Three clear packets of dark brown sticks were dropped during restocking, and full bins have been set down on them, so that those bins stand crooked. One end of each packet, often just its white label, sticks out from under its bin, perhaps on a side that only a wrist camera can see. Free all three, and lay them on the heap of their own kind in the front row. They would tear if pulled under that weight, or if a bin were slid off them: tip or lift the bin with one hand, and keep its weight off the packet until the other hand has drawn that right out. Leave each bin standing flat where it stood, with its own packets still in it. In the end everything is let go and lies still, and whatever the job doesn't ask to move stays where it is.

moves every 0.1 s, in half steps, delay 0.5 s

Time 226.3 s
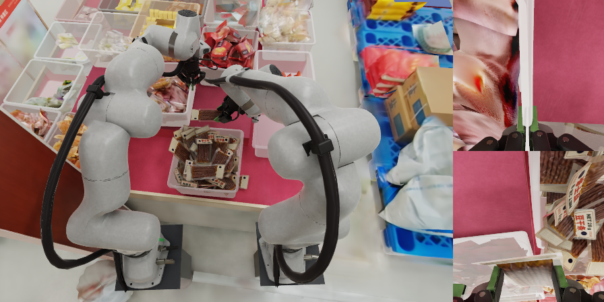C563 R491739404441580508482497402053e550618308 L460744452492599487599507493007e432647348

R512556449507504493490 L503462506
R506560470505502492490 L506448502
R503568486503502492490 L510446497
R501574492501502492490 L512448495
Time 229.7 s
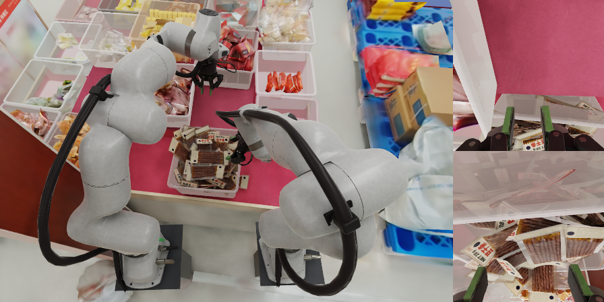C563 R509748374441580514478501402084e554615284 L483736433491598481599508490032e438640341

R504634428498494500500 L590528361494496500500
R495634441498494498500 L587532369496496500500
R487622461496494498500 L565546395
R484610479496494496500 L545558419500496498500
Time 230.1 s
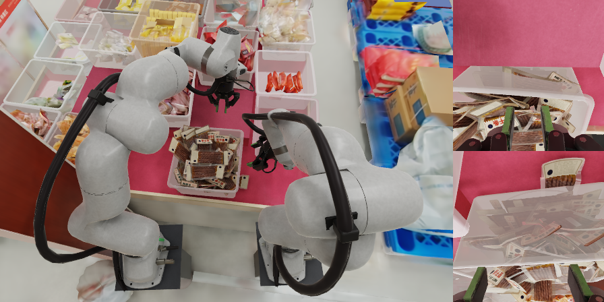C563 R526756367440579515477501403084e556615285 L499740412490596476599508489032e442635335

R478600496496494496500 L520570449
R476592504498496496500 L504576472502496496500
R480568504 L499558488502494496500
R486544503 L498538496502494496500
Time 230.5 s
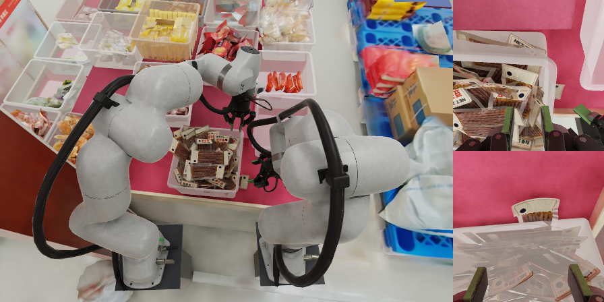C563 R525773356439578515478501403084e555617303 L514745392488595471599508488032e446634331

R492524503 L500520502502496496500
R494510503 L500508504504496496500
R494502503 L498504504504496496500
R494500501 L498504504504496496500
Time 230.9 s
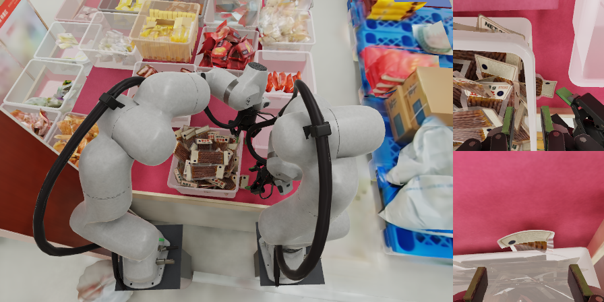C563 R523785355440579514478501402084e553621320 L517754386488595470599508487032e448634330

L496504502
L496502498
L496498496
R504502500 L496494496
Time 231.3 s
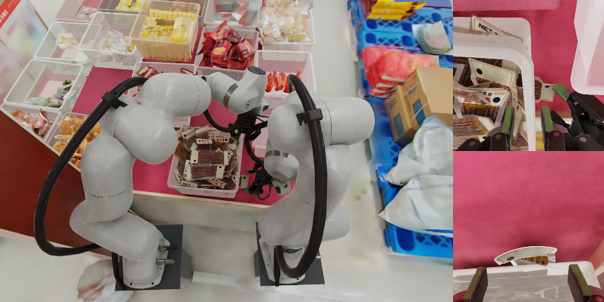C563 R522788356440579513479500402084e552624326 L517756386489595470599508488032e449635331

R504502500 L496492498
R504502500 L498494500
hold
hold
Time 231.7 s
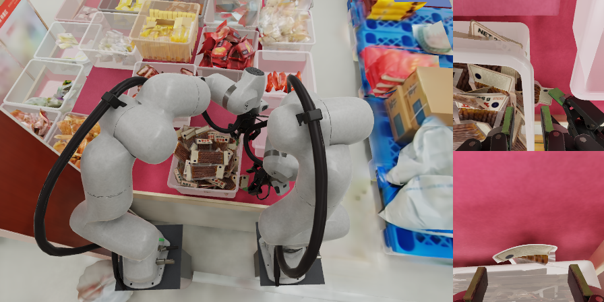C563 R521788356440579513480500402084e552624326 L517757386490595471599507489032e448635331

hold
hold
hold
hold
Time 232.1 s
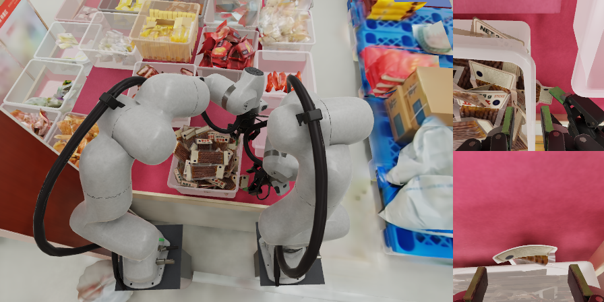C563 R521788356440579513480500402084e552624327 L517756386490595472599507490032e448634331

hold
L504514496
L504528494
L503540490500500500495
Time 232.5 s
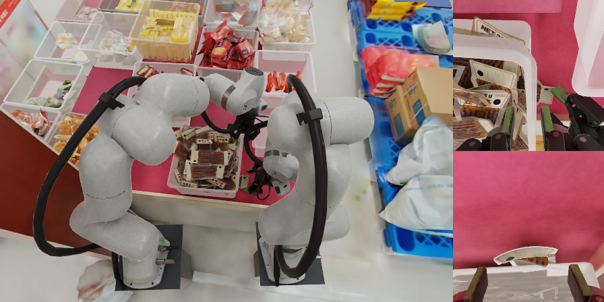C563 R522788356440579513479500402084e552624327 L517756386490595472599507490032e448634330

L503550488500500502495
L503548488500500502488
L503544492500500502491
L502532496500500502493
L502520502
L504508504
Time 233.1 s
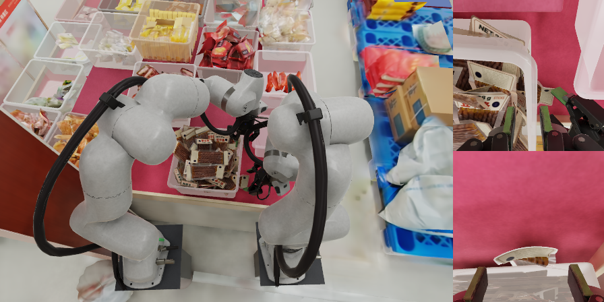C563 R522788356440579513480500402084e552624327 L516760384491595471599507490027e448635331

L505502506
L505500506502502500482
L505498506502502500482
L505498506502502500486
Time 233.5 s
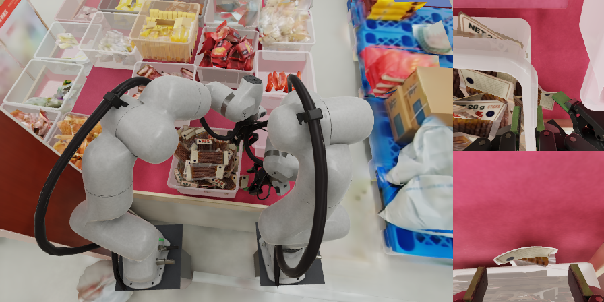C563 R522788356440579513480500402084e552624327 L516764383490595470599507490018e449636332

L505498506502502500492
L503488506502502500492
L501476506502502500492
R484516505 L497468508
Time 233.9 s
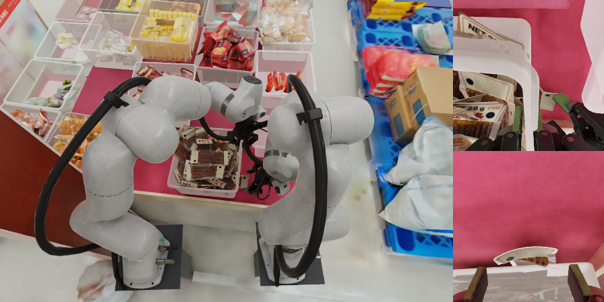C563 R522788356440579513480500402084e552624327 L516764383491595470599507490008e449636332

R469532509500498502500 L493462507
R453546512 L485456507
R445554509 L477448508
R447550506 L479450508
R453542504 L481454506
R470530502 L484456505
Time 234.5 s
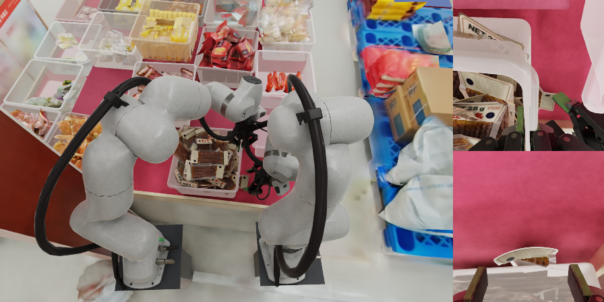C563 R521789356440579514479501402084e551625329 L516764383491595471599507490008e449636332

R484518501 L486458503
R492510501 L488458501
R496504500 L488458501
L490460499
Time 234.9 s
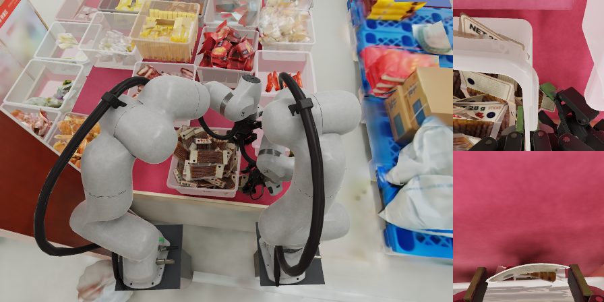C563 R514795358439578513480500402084e549630335 L515763384491595471599507491009e448635332

L494468500
L500478498
L504490496
L506500497
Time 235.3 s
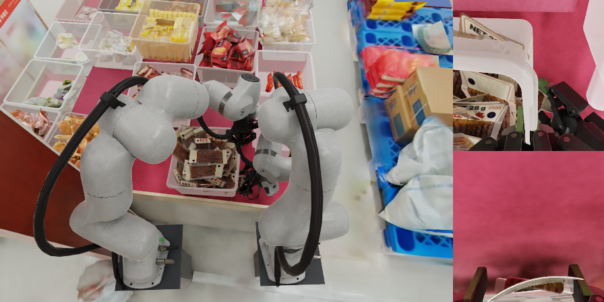C563 R512797358439578512480500402084e548632338 L514762384491595471599507491009e448634331

R506500502 L506506497
R508500503 L506508499
R508500503 L506506499
R504500500 L506506499
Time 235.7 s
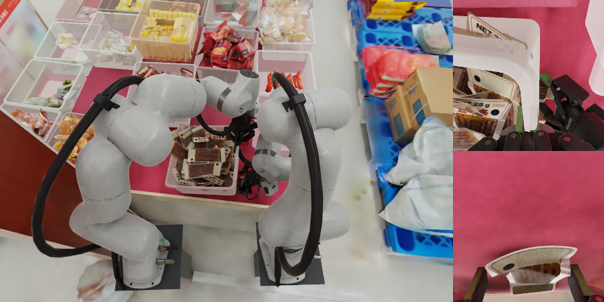C563 R511797358439578512480500402084e547632338 L512757384490595472599507489009e447632329

L506506499
L506506499
L506506500
L504506500
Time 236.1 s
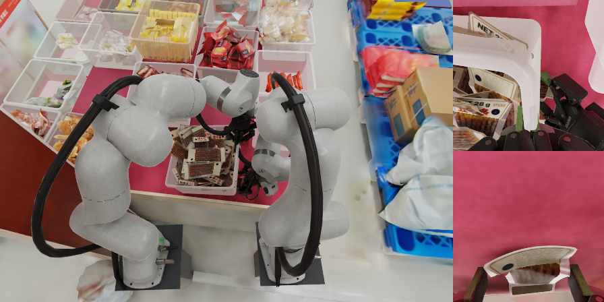C563 R511797358439579512480500402084e547632338 L512757384490595472599507489009e446632329

L504506502
L504506502
L502506504
L502506504
L502504504
L500502504
hold
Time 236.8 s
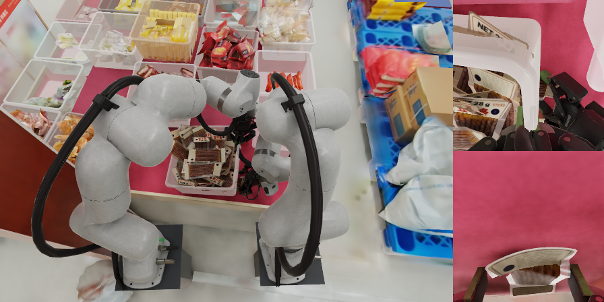C563 R512797358440579512480500402084e547632338 L513757383490595471599507489009e447632329

hold
hold
R500498500500500500480
R500498500500500500480
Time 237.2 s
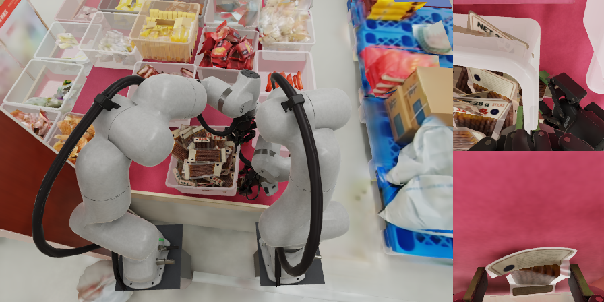C563 R512797358440579512480500402084e547632338 L513758384490595471599507490009e447633329

R500498500500500500460
R500500500500500500460
R500502498498500500460
R503498492498500500460e502498498
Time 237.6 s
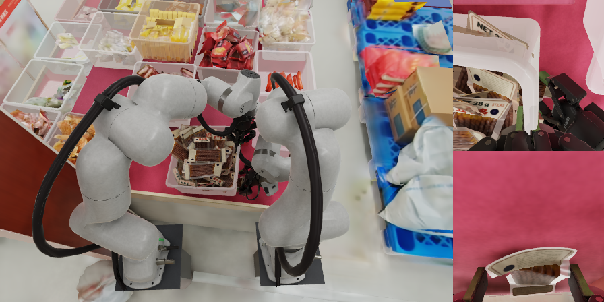C563 R512797358440579512480500402082e547632338 L513758384490595471599507490009e447633329

R509490493498500498460
R517480491496500496460
R533470493497500494460
R545464492497500492490
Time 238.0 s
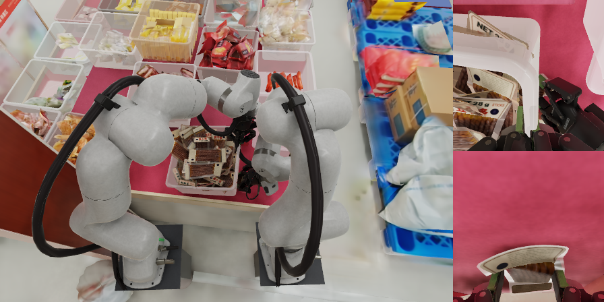C563 R512796359440579513481501402052e547631337 L513758384490595471599507490009e447633329

R555460492497502492490
R563458493497502492490
R569462492497502492490
R571464492497504494490
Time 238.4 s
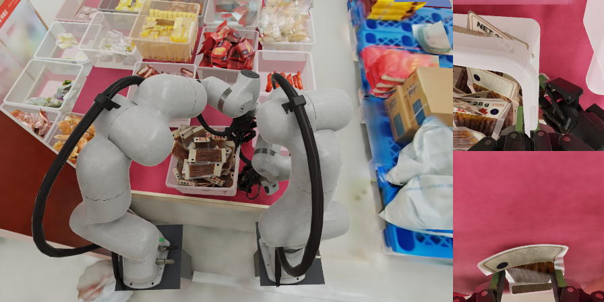C563 R513796359442580512481501402050e547630336 L513758384490595471599507490009e447633329

R571468492498504496490
R571470490498504496490
R569470490498504496490
R569470490496502496490
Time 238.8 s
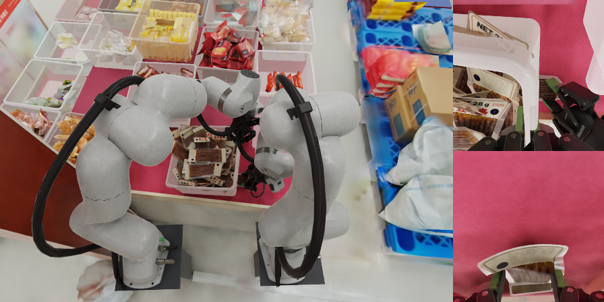C563 R521792359447584511482501402050e549627330 L513758384490595471599507490009e447633329

R571464490
R577458490
R565442489
R549428488500504504490
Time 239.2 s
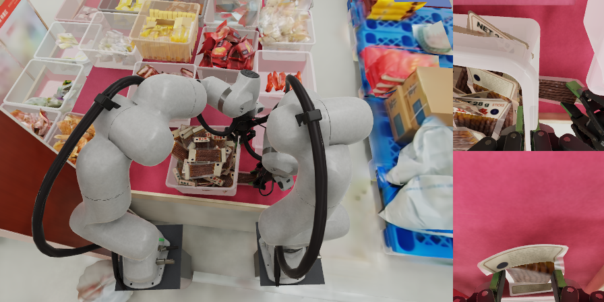C563 R531789359451586511482502402050e552623325 L513758384490595471599507490009e447633329

R523438486500504506490
R503454484501504508490
R494472481499504508490
R492486479497502508490
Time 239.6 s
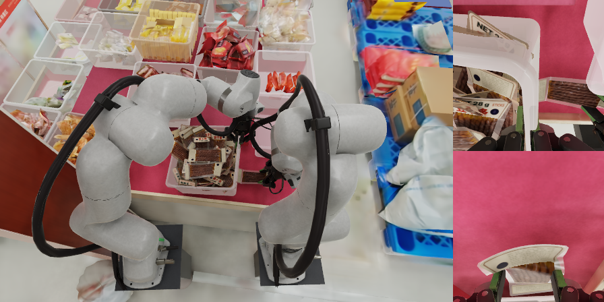C563 R542785359453588509483501402050e556620318 L513758384490595471599507490009e447633329

R494492481495502508490
R493494483495502508490
R497496490498502506490
R499496494
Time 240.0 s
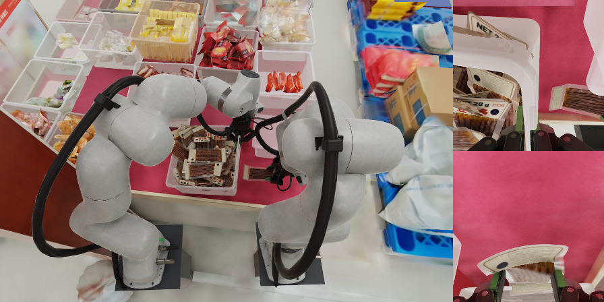C563 R546778360454588512481503402050e558617309 L513758384490595471599507490009e447633329

R500496498
hold
hold
hold
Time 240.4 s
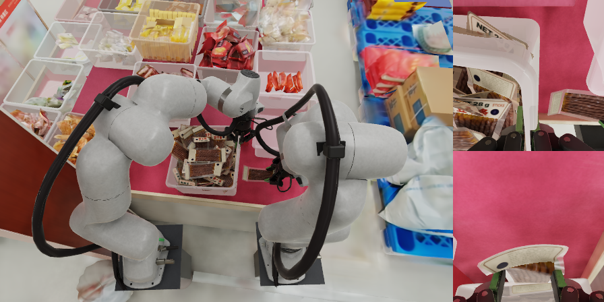C563 R545778358452587510481501402050e558617307 L513758384490595471599507489009e447633329

hold
hold
hold
R510482505500496502490 L512510497
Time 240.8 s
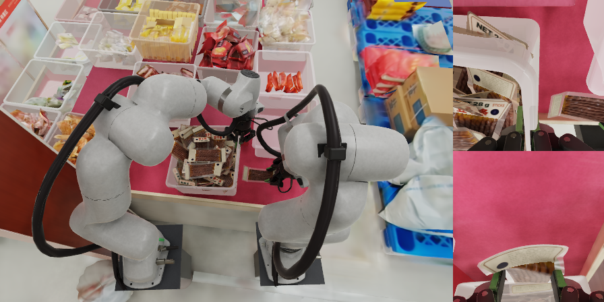C563 R545777358451587511480501402050e558617306 L513758384490595471599507489009e447633329

R517460509500492504490 L522520496
R525438514501490508490 L530530496
R528424520503490510490 L536540497
R522408524505488510490 L534546497
R516398525505488512490 L530548500
R510390529505486512490 L522544502
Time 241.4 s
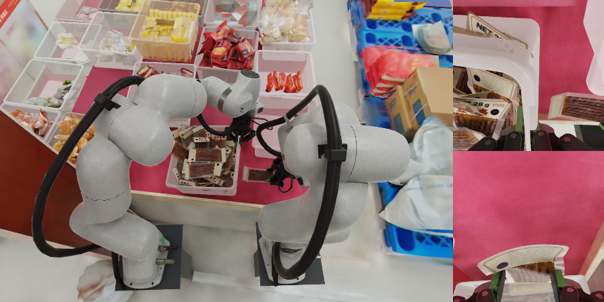C563 R546776357451587508483499401050e559616303 L513758384490595471599507489009e447633330

R505386531505484512490 L514538501500494502492
R486392529503486512490 L510530503500494504492
R466398527503486512490 L506524502500494504492
R416426521501494508490 L504520500498496504514
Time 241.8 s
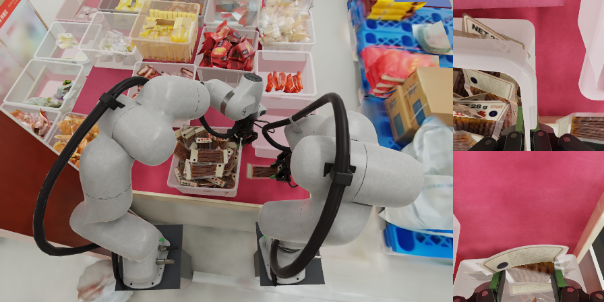C563 R550765359446584504490499400050e560615292 L516762383490596472599506487009e449634331

R374450516502502504490 L502518500498496504511
R333474508502508502490 L506498504498496504510
R307488500502510502490 L504484504496496506500
R306500496502514498490 L504472502496496506500
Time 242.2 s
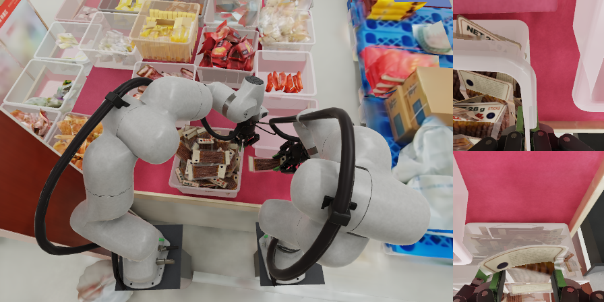C563 R549750362440580501498500400050e558615280 L518764383491596472599506488008e450636332

R308502494502516498490 L506460504496496506500
R326512496502516498490 L504454504496496504500
R342520495502514500490 L502452504496496504500
R380534494502510500490 L491444513494496503540
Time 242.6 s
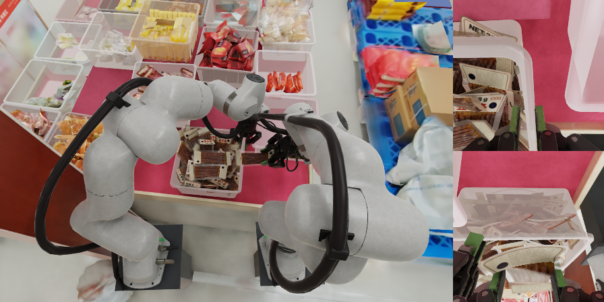C563 R529744363438578501497499400050e556617272 L520762386491596473599505488019e450636332

R408546494500508500490 L480436522494496503540
R430556500 L467426535492496503540
R440562503 L458418545492496501540
R448568502 L460430541492498501540
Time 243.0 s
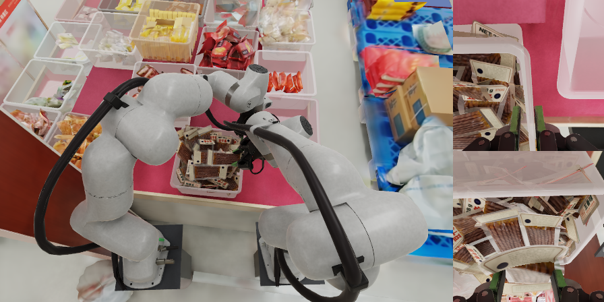C563 R503744361439579506490500400050e555617269 L521752389491596475599506488019e449635330

R452572500 L467446533492498499540
R462558501 L483478515490500499534
R471542506 L494506500490500499525
R477526508500498496522 L501524490490500499516
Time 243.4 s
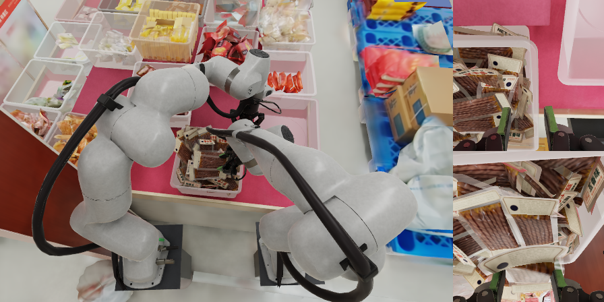C563 R493749359439578509486500401050e554616275 L517738395490596475599508489048e447633329

R479516508502498498522 L501532486490500499507
R481512508502498498522 L501532486490500499500
R483512507504498498514 L501532486490500499500
R486512505 L503530488490500499500
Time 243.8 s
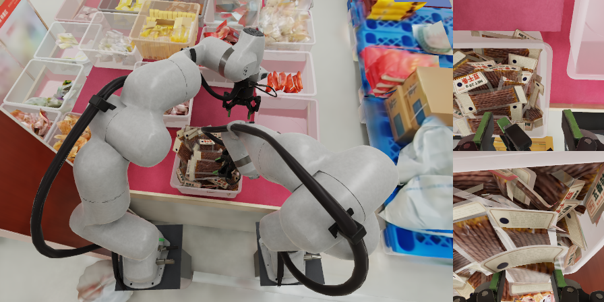C563 R489756358438578508486499401050e551615284 L513727401490597476599508490083e445631328

R490510501 L503524492492500499500
R494508500 L502514496
hold
L502494504
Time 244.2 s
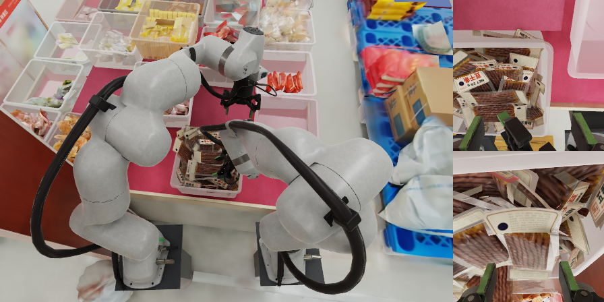C563 R488757359438578508487500401072e549615288 L513728401489596475599508490091e446632329

R502496500 L502492504
R502496500 L502492504
R502496500 L500496502
R502496500
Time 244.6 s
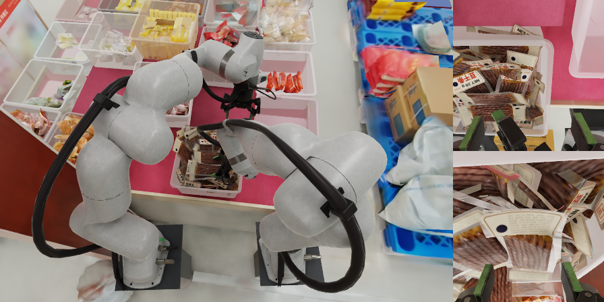C563 R486758359439579508487500401072e548615291 L513732399489595471599508489091e446633330

R502496500
R502496500
R502496500
R502496500
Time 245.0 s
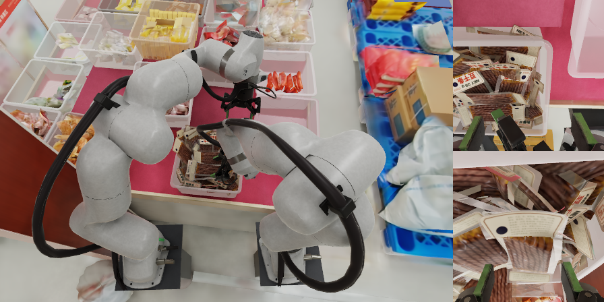C563 R486759359439579508487500401072e548615291 L513731400490595471599507489091e446633330

R502496500
R502496498
hold
R502500496
R504502496
R502502496
R502502496
